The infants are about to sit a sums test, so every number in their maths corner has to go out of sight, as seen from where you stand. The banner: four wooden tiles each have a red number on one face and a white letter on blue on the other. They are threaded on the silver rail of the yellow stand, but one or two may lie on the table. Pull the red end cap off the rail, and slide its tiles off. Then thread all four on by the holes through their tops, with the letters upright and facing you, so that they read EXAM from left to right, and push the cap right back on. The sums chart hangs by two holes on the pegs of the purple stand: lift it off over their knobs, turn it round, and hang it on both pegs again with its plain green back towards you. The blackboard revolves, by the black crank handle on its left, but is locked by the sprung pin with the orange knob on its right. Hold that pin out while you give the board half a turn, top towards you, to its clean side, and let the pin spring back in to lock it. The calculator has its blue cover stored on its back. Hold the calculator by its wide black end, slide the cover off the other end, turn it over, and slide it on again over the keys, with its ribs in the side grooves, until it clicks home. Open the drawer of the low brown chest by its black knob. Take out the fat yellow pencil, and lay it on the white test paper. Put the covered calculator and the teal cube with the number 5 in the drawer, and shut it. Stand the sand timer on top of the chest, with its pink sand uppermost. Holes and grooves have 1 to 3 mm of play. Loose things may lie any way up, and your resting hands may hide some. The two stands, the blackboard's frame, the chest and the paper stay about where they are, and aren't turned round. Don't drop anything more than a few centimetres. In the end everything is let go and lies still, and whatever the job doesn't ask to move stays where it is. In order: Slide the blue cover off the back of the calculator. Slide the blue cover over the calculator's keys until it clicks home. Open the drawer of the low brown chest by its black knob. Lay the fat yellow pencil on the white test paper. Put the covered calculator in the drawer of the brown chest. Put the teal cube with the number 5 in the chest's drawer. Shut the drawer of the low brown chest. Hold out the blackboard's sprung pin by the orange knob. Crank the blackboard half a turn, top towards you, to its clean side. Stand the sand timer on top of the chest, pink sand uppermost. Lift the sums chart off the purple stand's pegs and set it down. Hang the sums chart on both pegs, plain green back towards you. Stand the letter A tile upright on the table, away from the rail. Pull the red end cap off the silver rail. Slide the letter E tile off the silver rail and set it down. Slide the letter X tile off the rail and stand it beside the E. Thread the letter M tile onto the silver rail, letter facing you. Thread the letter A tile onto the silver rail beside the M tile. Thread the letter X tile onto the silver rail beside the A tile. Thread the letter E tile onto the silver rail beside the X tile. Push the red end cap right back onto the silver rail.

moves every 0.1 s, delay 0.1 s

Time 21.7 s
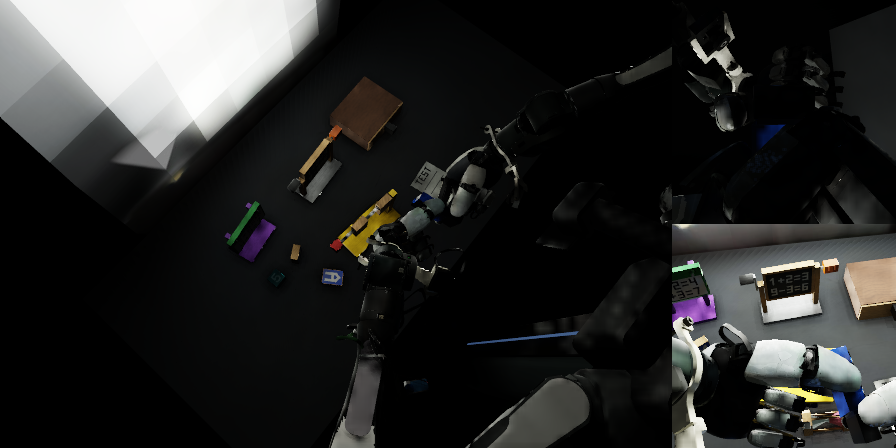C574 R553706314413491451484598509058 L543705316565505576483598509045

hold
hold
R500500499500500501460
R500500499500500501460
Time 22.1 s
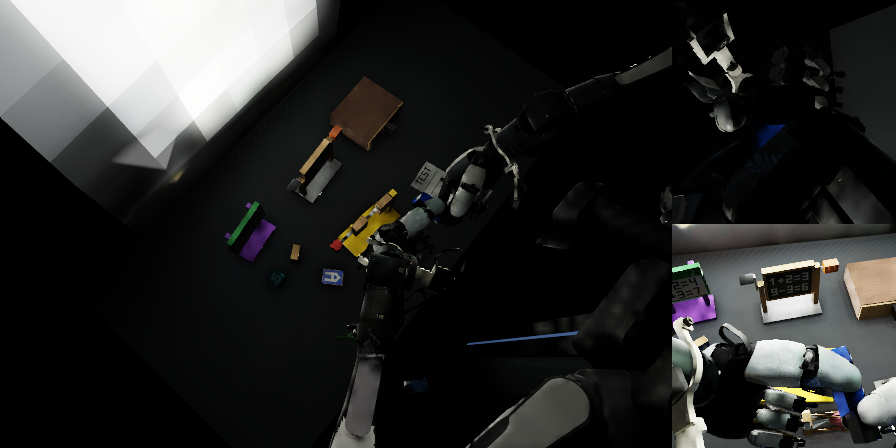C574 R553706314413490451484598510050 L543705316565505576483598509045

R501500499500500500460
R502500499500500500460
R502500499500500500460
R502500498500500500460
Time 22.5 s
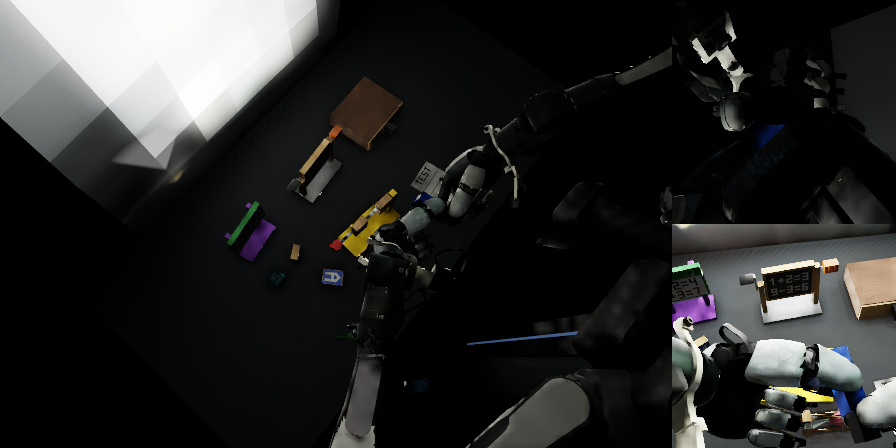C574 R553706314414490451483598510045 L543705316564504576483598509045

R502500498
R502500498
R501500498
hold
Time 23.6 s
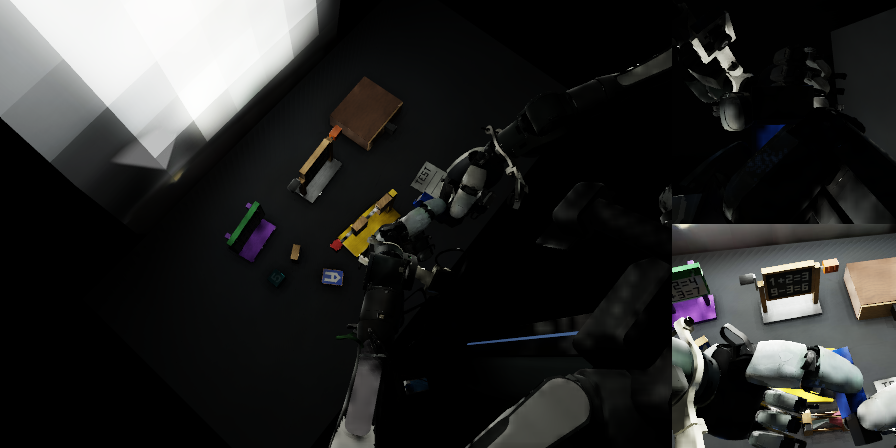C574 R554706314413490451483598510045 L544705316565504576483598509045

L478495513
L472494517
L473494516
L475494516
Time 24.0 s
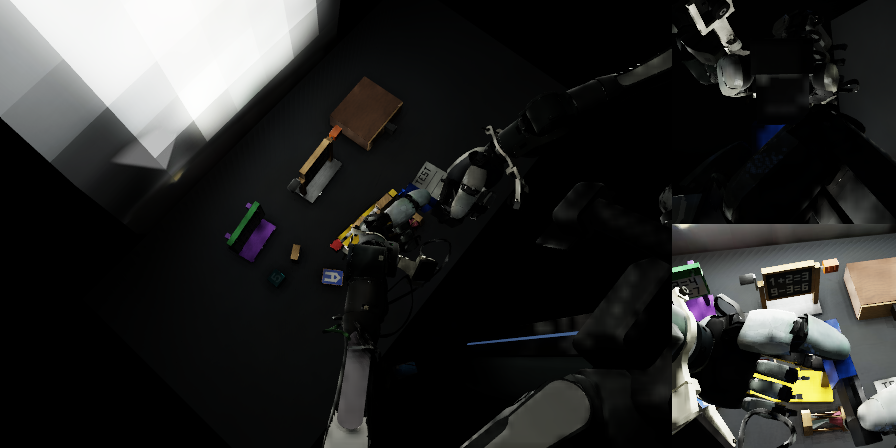C574 R554706314413490451484598510045 L536703321565504576483598509045

L476494515
R500501501 L479495513
L482496511
R502504499506494502490 L489504499494495495490
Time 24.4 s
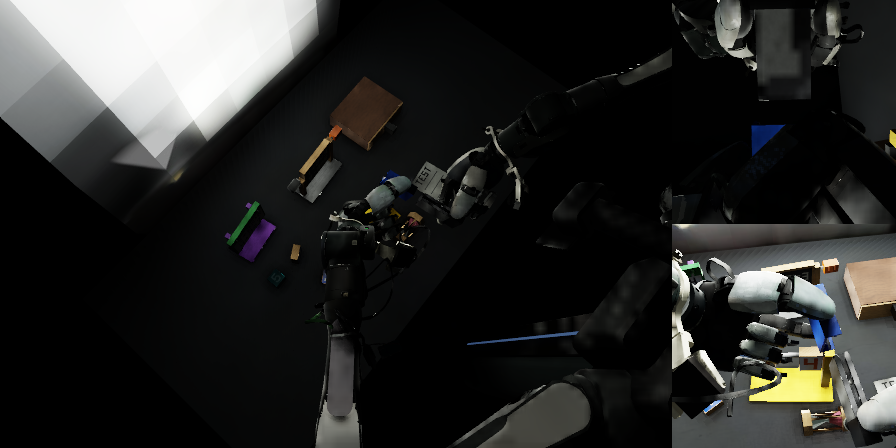C574 R554707313413491451484598510045 L527701326564504576483598509045

R504507497512489503490 L493511489488490491490
R504508497513489503490 L497515482486489490490
R502507497512489504490 L497516480486490491490
R501508497513488504490 L497516479486489491490
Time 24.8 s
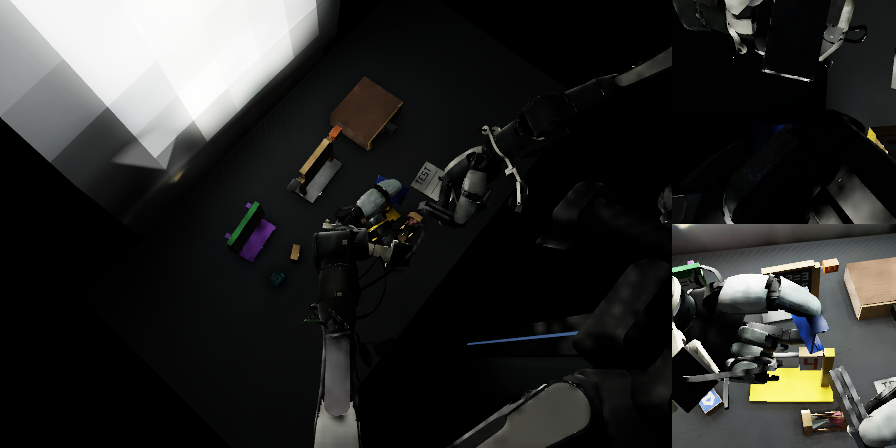C574 R556710313421496439478595522045 L524704323555508583494600494045

R500509496513488504490 L497516479485489490490
R499509496512489504490 L498515478485489490490
R498509497512489503490 L497515479485489491490
R497509497513489503490 L497515479486489492490
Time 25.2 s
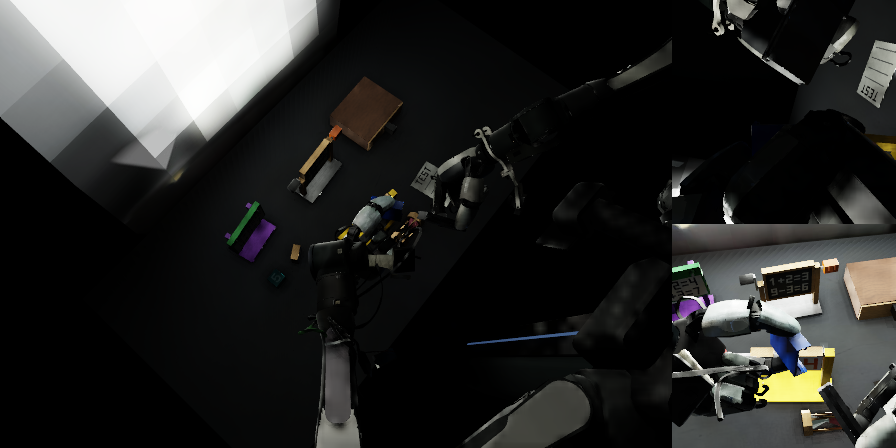C574 R556714312432505427469588535045 L523710316543518589510596475045

R495508496513488504490 L498515479486489491490
R495509496512488504490 L498514478485489491490
R494509496512489504490 L498514478485488491490
R494510496513489504490 L498514479485488492490
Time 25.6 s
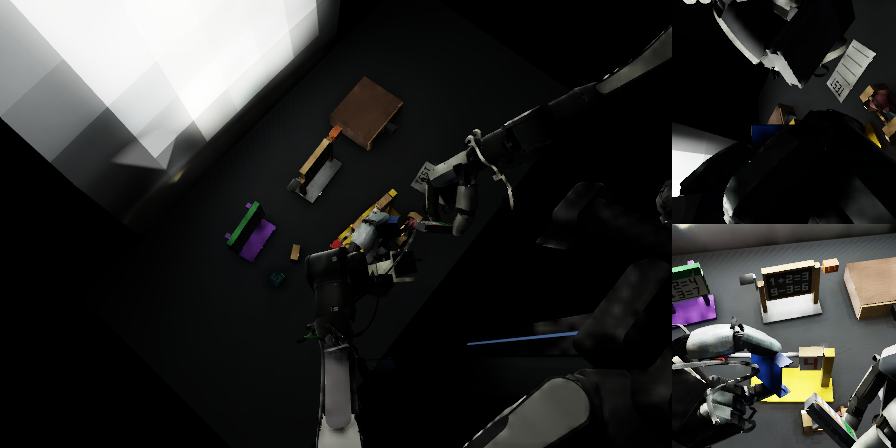C574 R555718311446518418456577546045 L522716308530533590529586459045

R493510496513489504490 L497514479485488492490
R492510495512489504490 L498514479486489492490
R492510495513489504490 L497514479486489492490
R492511494513488504490 L497514479485488492490
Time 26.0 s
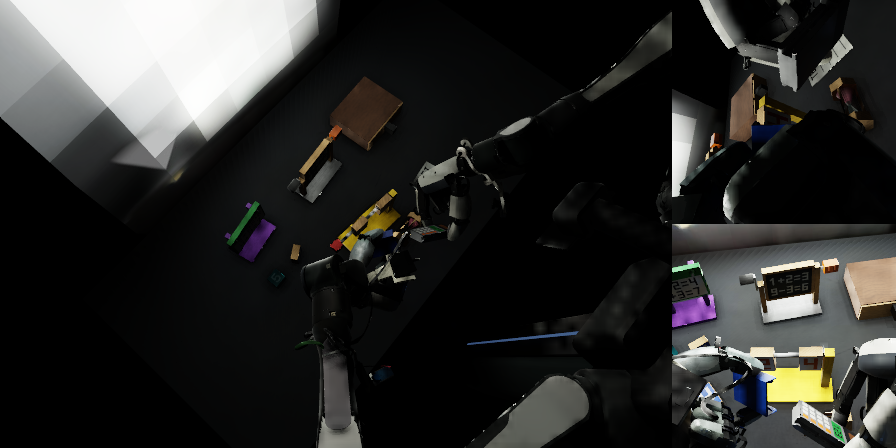C574 R552722311455529415446566552045 L522721302521546587543575450045

R492511494513488503490 L497513479485488492490
R491512494512489503490 L498513479485488492490
R491512494512490504490 L498513479485488492490
R491512493513489504490 L498513479485488493490
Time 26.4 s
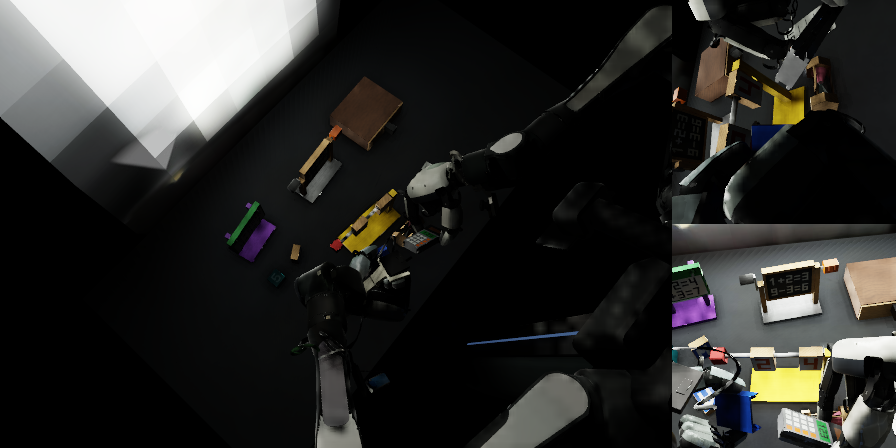C574 R548725310466543416434552553045 L521726295512561579560559446045

R491512493513489504490 L498513479485488493490
R490512492513489505490 L499512479485488493490
R490513492513489504490 L499512479485488493490
R490513492513489504490 L499512480485489493490
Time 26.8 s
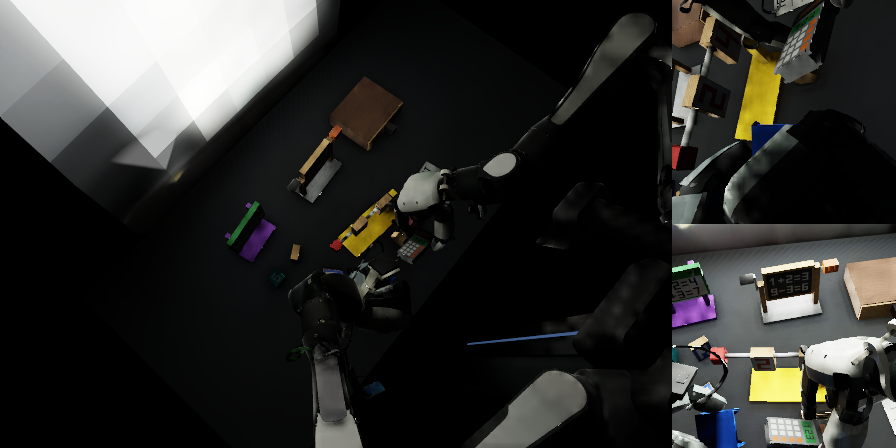C574 R544731308477559422421535550045 L520731286504576564576539448045

R488513492513490505490 L499512480484489493490
R487513491513490505490 L499512480484488493490
R487514491513489505490 L500512481485488493490
R486514490512489505490 L500512481485488493490
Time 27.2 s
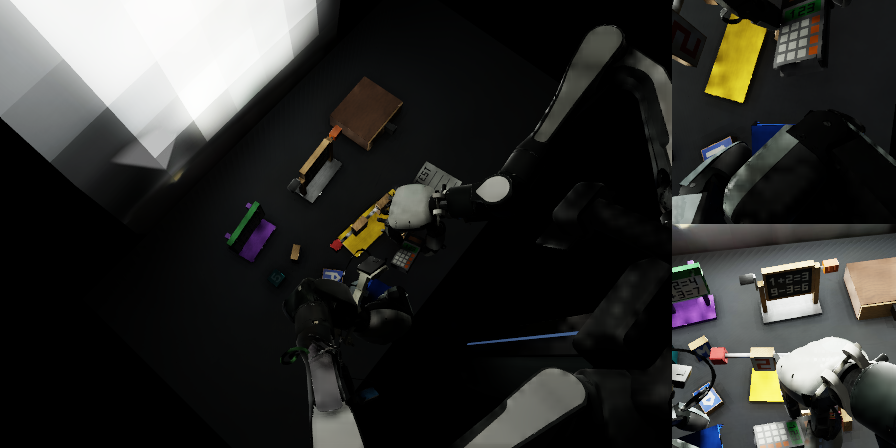C574 R539735306482571432412520543045 L519735279502588547587522456045

R485514489512490505490 L501513481484489494490
R483514488513489505490 L501513482484489494490
R480515486513489505490 L502512483485489494490
R480515483511490504490 L503513486486490495490
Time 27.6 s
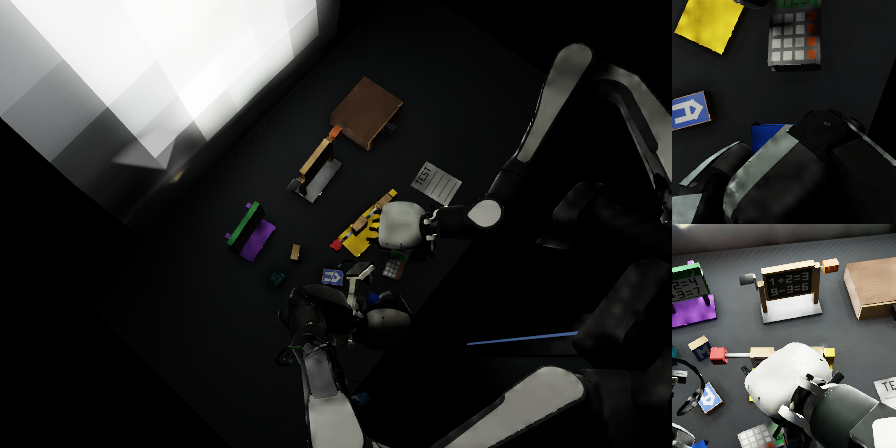C574 R533740303486581443406507533045 L519739273502595530594508467045

R483514483509491503490 L503513489487492496490
R488510488505494502490 L503510494492495497490
R494511494502498501490 L503511497497498498490
R498513499 L502512498
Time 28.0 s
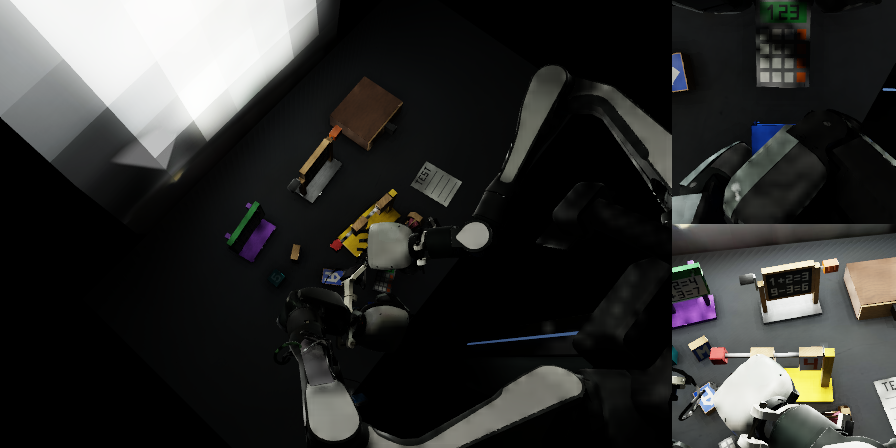C574 R527744298488586450403500523045 L519744270504599517597500476045

R500514502 L501513499
R500509502 L501508500
R500507501 L501507500
R500507500 L501507499
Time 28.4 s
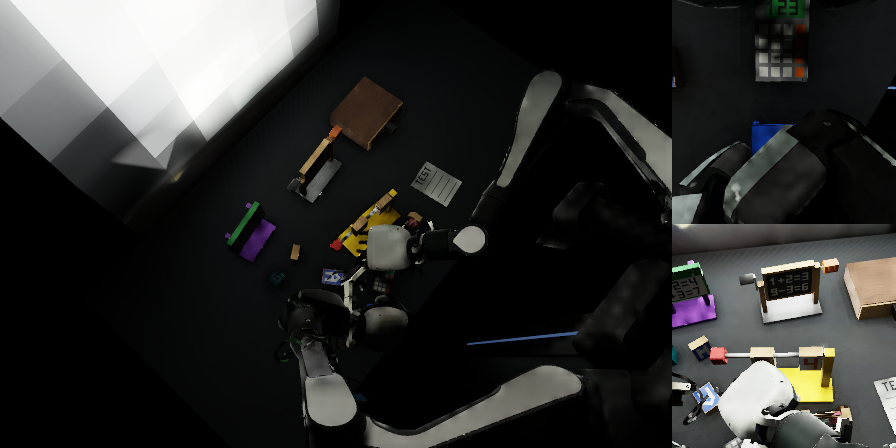C574 R528749299488586451403501524045 L520748269504599516597500476045

R499508500 L501508499
R499508500 L501508499
R500508500 L501508500
R500506500 L500506499
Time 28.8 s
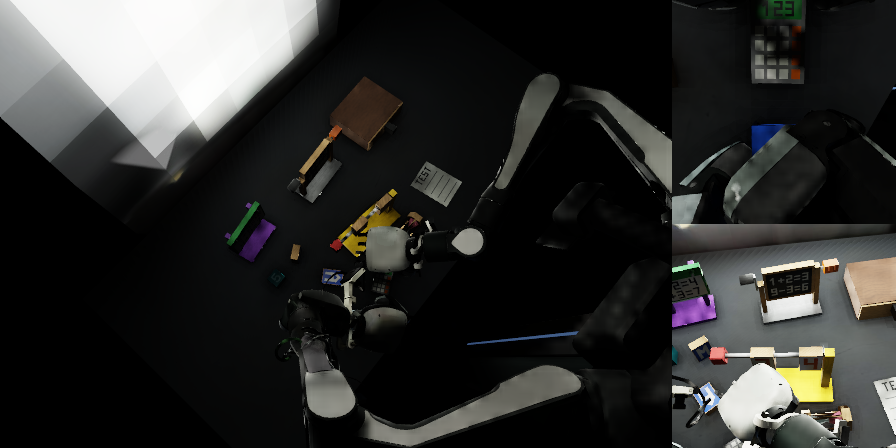C574 R527751298488586451403500524045 L520750269504599516597499476045

R500503501 L500503500
hold
hold
hold
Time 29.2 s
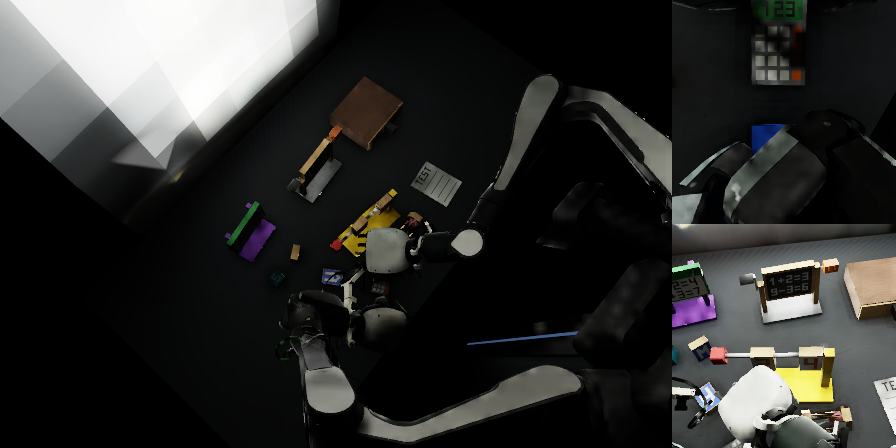C574 R527752298488586451403500524045 L520752269504599516597499476045

R500501501500500500518 L501500499500500500515
R500501501500500500518 L501500499500500500515
R500501501500500500513 L500500499500500500511
R501501501500500500508 L500499500500500500507
R501501500500500500507 L500500500500500500506
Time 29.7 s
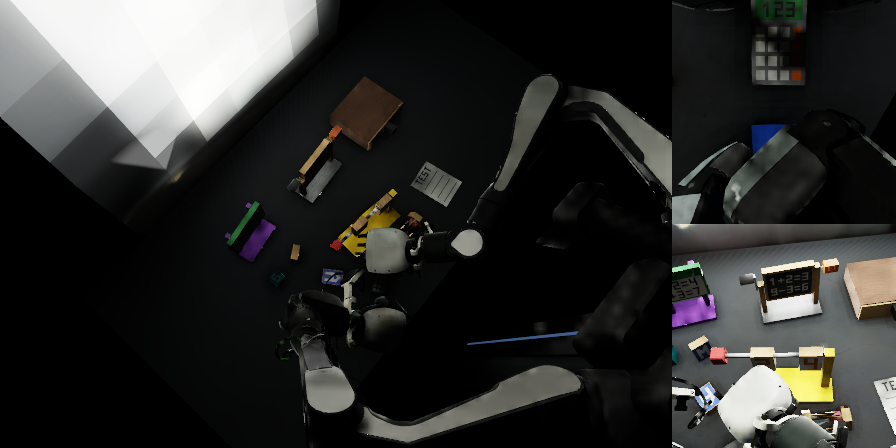C574 R527752298487586451403499523050 L520752269504599516597499476048

R500500500500500500506 L500500500500500500505
R501500500500500500505
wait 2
R500500499 L500500499507500499500
R500501498 L500500499514500497500
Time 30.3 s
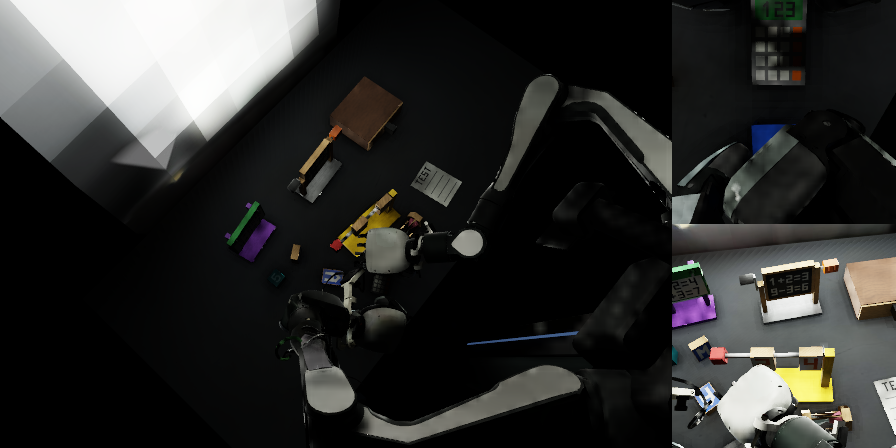C574 R527752298487586451403499523051 L520752270505598518597499476050

R500500498 L498501494514499496500
R501500498 L496502492513499497500
L495502492513499497500
L496503492514499497500
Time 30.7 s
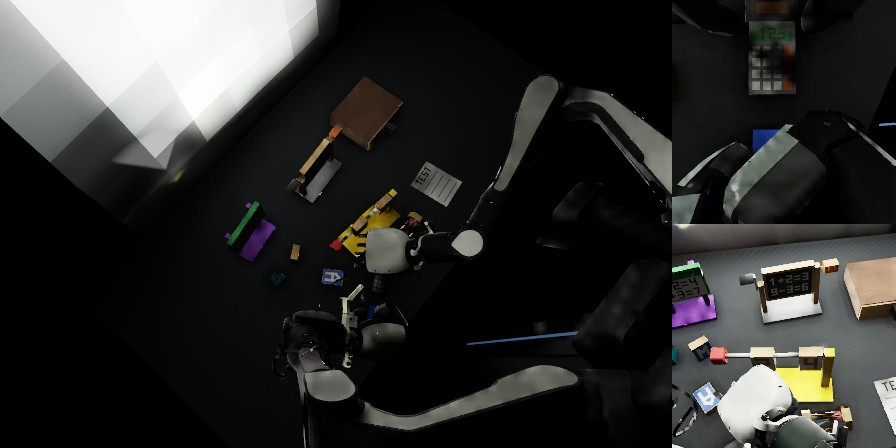C574 R527752298487586451403499524051 L521751270512590541597499475050

L497503492514499497500
L499504492513499496500
L500504493513499495500
L500505494513499495500
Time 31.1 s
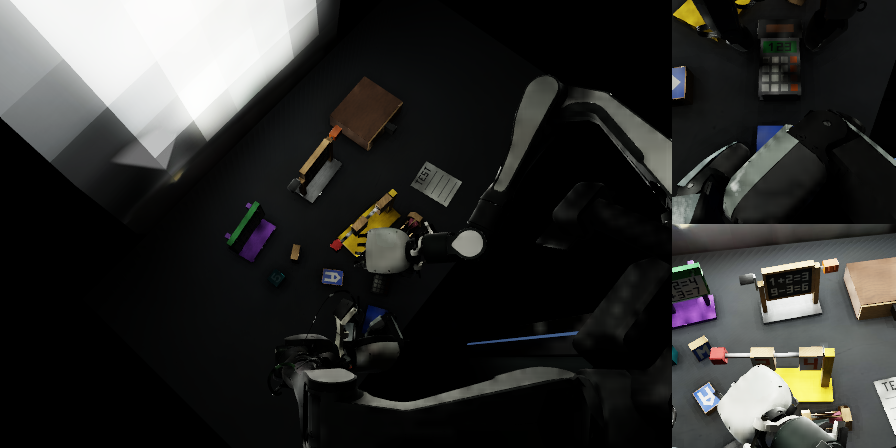C574 R527752298487586451403499524051 L519750269515577561597501475050

L501505494507499497500
L502505495
L501502498
hold
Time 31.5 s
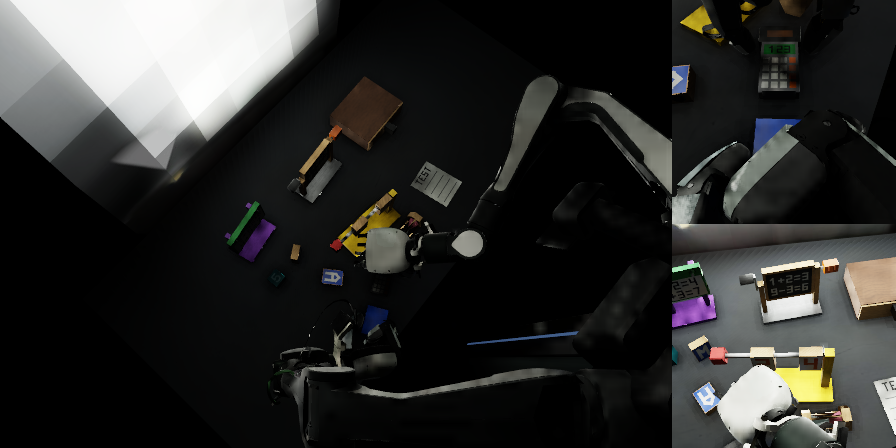C574 R527752298487586451403499524051 L519752267517571568597500476050

R500500500500500500460 L500500500500500500460
R500500500500500500460 L500500500500500500460
R499500500500500500460 L500500500500500500460
R499500500500500500460 L500500500500500500460
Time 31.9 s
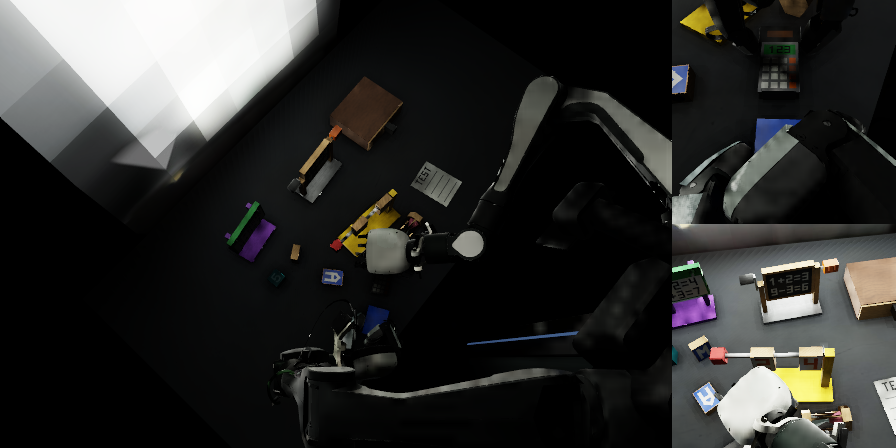C574 R527752298487586451403499524045 L519752267517571568597500476045

R499500500500500500460 L500500500500500500460
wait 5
L499499504500497500490
L498498507500494500490
L499498509500496500490
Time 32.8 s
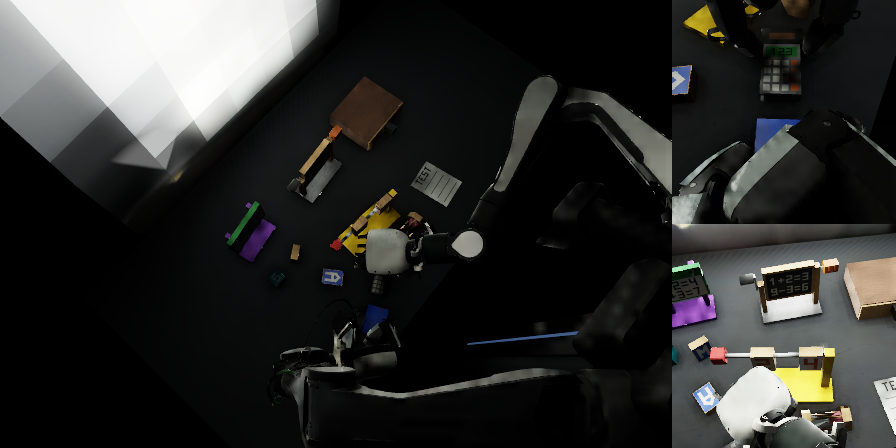C574 R527752298487586451403499523045 L519751268516571569598500478045

L501499507
L501499507
L502499508
L502499508
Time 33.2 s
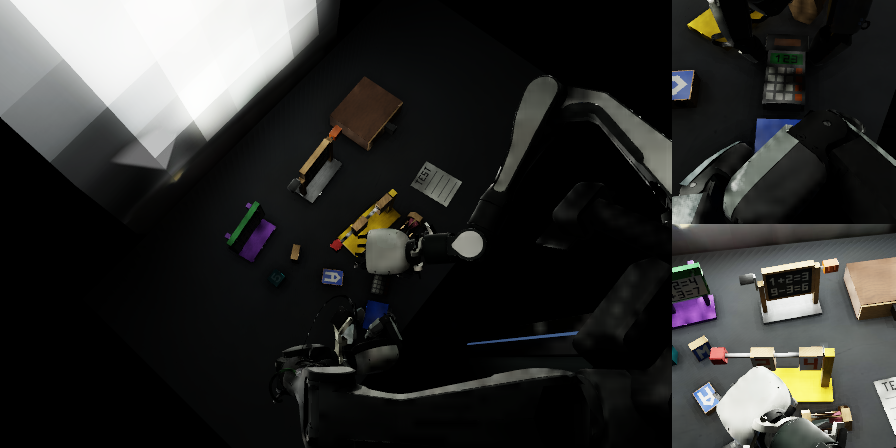C574 R527752298487586451403499523045 L520751271514571569598499481045

L502499508
L501499505
L500500503
hold
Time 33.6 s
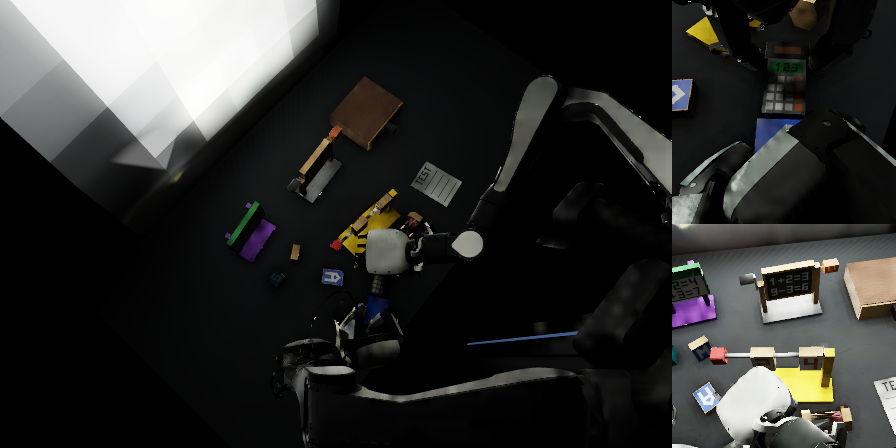C574 R527752298487586451403499523045 L520751273514571569598499481045

hold
L500499502
L500499504
L500499507
L501500508
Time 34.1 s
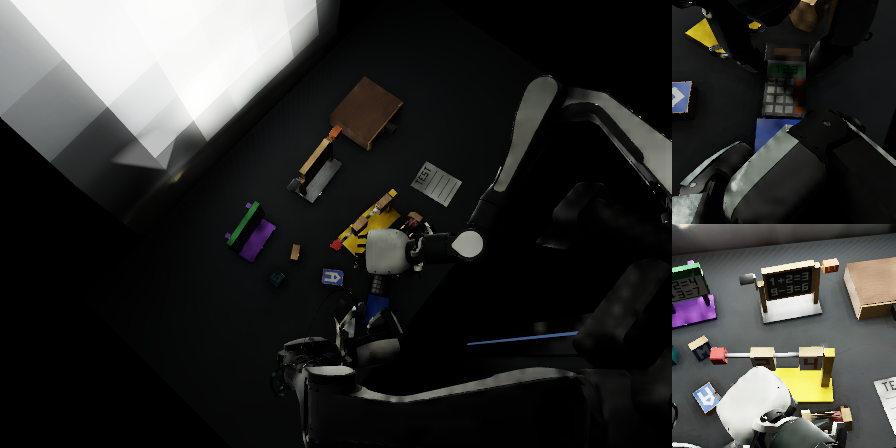C574 R527752298487586451403499523045 L520751274514571569598499481045

L501500508
L502500508
L502500508
L502499508
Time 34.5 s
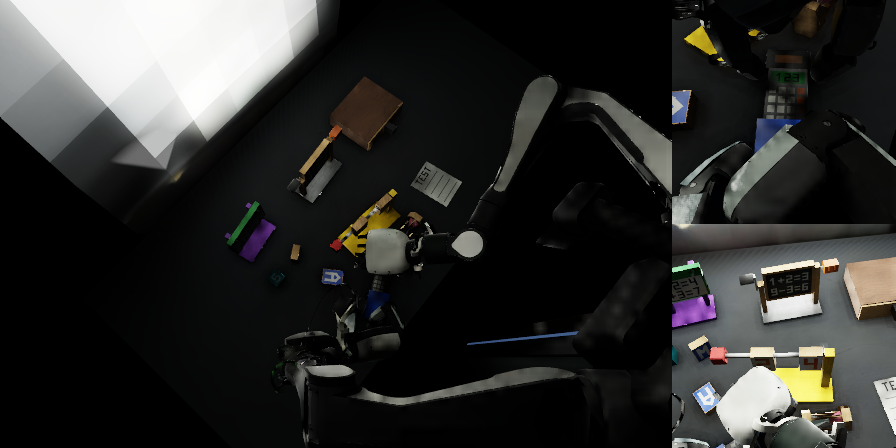C574 R527752298487586451403499523045 L520751276514571569598499481045

L502499505
L501500503
hold
hold
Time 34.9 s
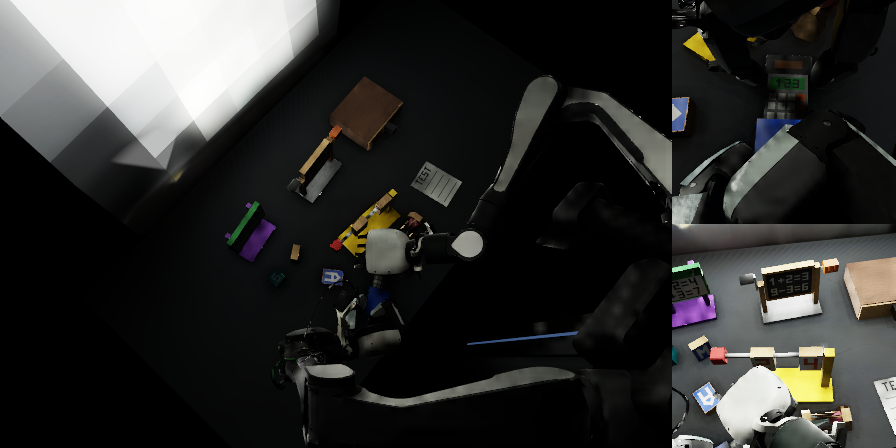C574 R527752298487586451403499523045 L521751278514571569598500480045

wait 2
L502500508
L503500515
L504499520
L505500519
L504499513
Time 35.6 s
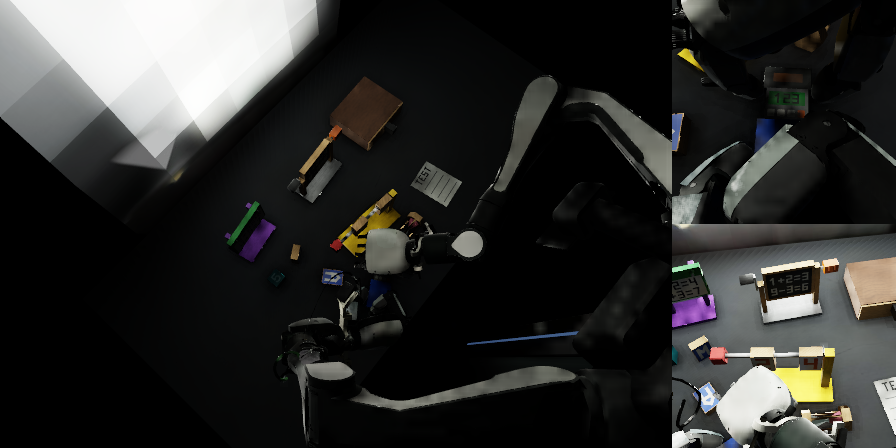C574 R527752298487586451403499523045 L522751283514572568598499480045

L503499512
L503500511
L503500511
L503500510
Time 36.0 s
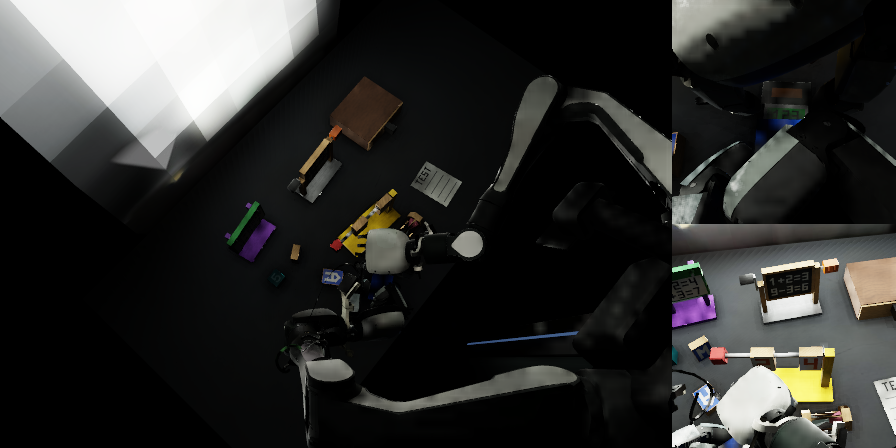C574 R527752298487586451403499524045 L523751287514571569598500480045

L503500510
L503500508
L503500508
L502500506
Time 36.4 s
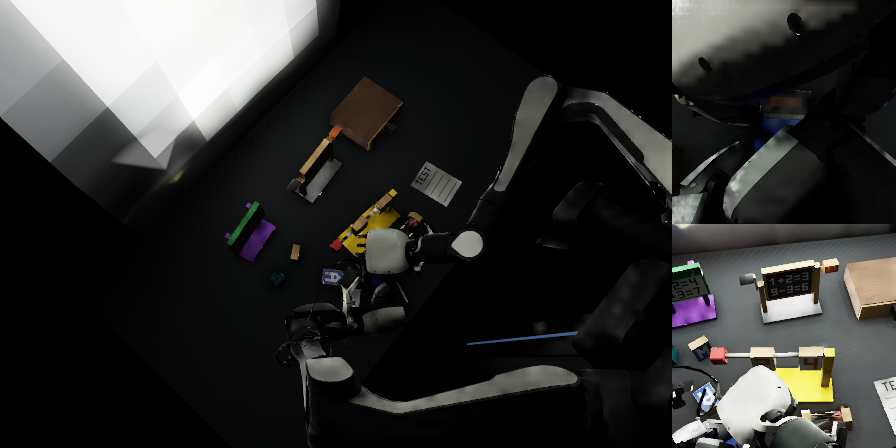C574 R527752298487586451403499524045 L523751289514571569598500480045

L501500505
L501500504
L501500504
L501500504
L501500504
L501500504
L501500503
L501500503
L501500503
L501500502
L501500502
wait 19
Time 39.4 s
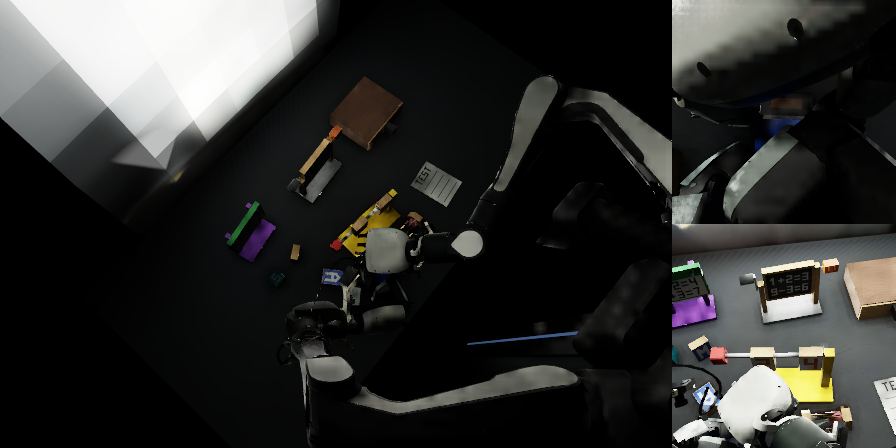C574 R527752298487586451403499524045 L523751289514572568598500480045

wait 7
R500500500498500500490 L501500503503500499490
R500500500495500501490 L501500504505500499490
R501500500493500502490 L502500505506500498490
R501500499493500501490 L502500505506500498490
R501500498496499500490 L502501504504500499490
